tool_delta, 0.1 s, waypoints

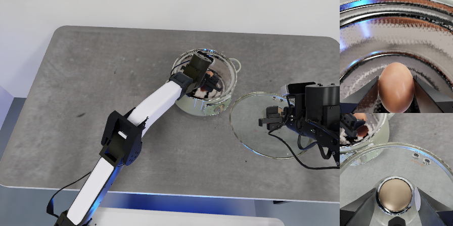R 299 545 283, -4 79 61, 99 -2 10, 45. L 152 710 525, 47 66 59, 78 0 -62, 42. Camera 795, 1 89 46, 100 -1 0

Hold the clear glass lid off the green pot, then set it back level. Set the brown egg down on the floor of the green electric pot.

R511498490502507500489 L495496510501501499490
